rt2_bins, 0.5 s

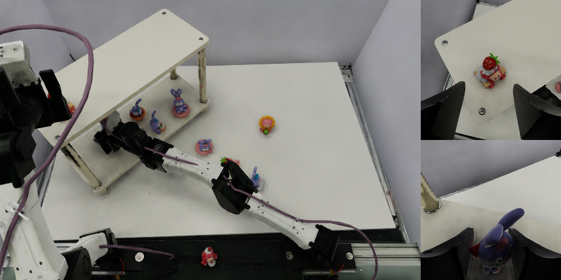R 375 368 92, 49 87 -11, 87 -49 0, 45. L 239 358 434, 88 20 -43, 22 -97 0, 64. Camera -165 9 952, 51 0 -86, -1 -100 0

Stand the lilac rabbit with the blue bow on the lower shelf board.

0 129 127 127 128 128 128 11 128 128 128 128 128 128 58
